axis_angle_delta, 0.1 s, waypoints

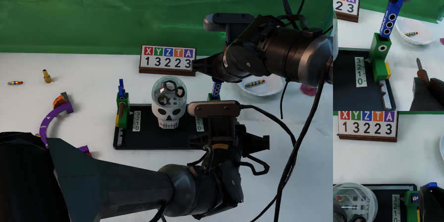R 477 -91 150, 64 3 -77, 3 -100 -1, 7. L 376 -113 94, 85 -33 -41, -21 -93 31, 10. Camera 17 30 537, 67 -1 -75, 1 -100 3

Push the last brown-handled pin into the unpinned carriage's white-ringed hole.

right position: 0.1 0.0 0.1; rotation: -0.19 0.66 -0.73 0.4; gripper: 0.0
left position: -0.5 0.3 1.8; rotation: -0.94 -0.17 0.30 7.9; gripper: 0.0
